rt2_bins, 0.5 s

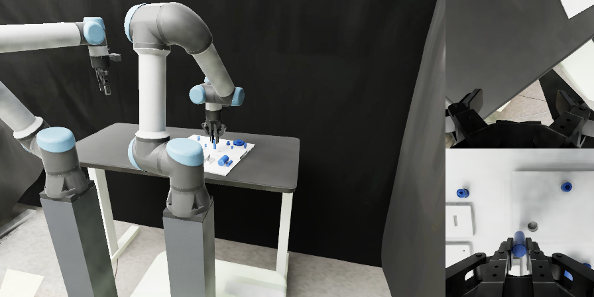R 466 -216 82, 0 -1 -100, -19 -98 0, 15. L 330 253 326, 2 1 -100, -67 -74 -3, 85. Camera -807 -576 585, 90 22 -38, 24 -97 -1

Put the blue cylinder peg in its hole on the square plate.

0 119 146 130 128 128 128 255 128 128 128 128 128 128 0
